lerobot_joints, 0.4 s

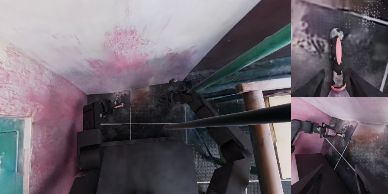R joints -33 41 55 -75 -97 15 52, 429 -152 246, 8 79 -60, 36 -59 -72, 56. L joints 25 -3 5 47 -69 -70 3, 422 164 46, 9 -37 -92, -98 -22 -1, 41. Camera 306 -11 1138, 15 -6 -99, -8 -100 4
{"right_j1.pos": -33.0, "right_j2.pos": 40.7, "right_j3.pos": 55.4, "right_j4.pos": -75.1, "right_j5.pos": -97.2, "right_j6.pos": 15.3, "right_j7.pos": 51.9, "right_grip.pos": 56, "left_j1.pos": 25.3, "left_j2.pos": -3.0, "left_j3.pos": 5.1, "left_j4.pos": 46.7, "left_j5.pos": -69.3, "left_j6.pos": -70.4, "left_j7.pos": 3.2, "left_grip.pos": 41}

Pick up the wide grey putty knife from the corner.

{"right_j1.pos": -32.8, "right_j2.pos": 40.4, "right_j3.pos": 55.2, "right_j4.pos": -74.8, "right_j5.pos": -97.4, "right_j6.pos": 15.6, "right_j7.pos": 51.7, "right_grip.pos": 56, "left_j1.pos": 25.5, "left_j2.pos": -3.2, "left_j3.pos": 4.8, "left_j4.pos": 45.4, "left_j5.pos": -69.5, "left_j6.pos": -69.2, "left_j7.pos": 3.6, "left_grip.pos": 42}
